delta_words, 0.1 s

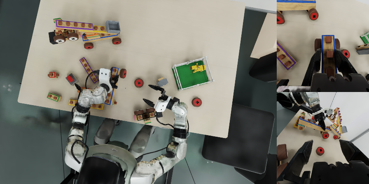R 47 782 50, -87 20 45, 32 -45 83, 71. L -118 834 146, 32 67 67, 95 -23 -21, 31. Camera 935, 0 100 7, 100 0 0

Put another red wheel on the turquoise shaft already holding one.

R right 0 open 1 L left 9 down 11 away 10 tipaway 3 ccw 7 tipleft 9 close 31
